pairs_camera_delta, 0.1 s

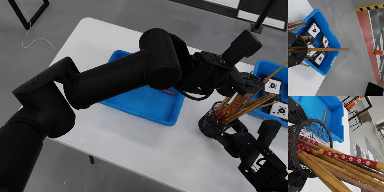R 240 70 800, -35 -56 75, 91 -1 41, 86. L 318 -32 665, 84 9 53, 27 78 -56, 6. Camera 835, 0 -46 -89

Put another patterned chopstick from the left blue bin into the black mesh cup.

R: position x=+0 y=+0 z=+0 grip=-41 | L: position x=-17 y=+28 z=+30 rotation rx=-0.1 ry=-0.1 rz=+0.2 grip=-6
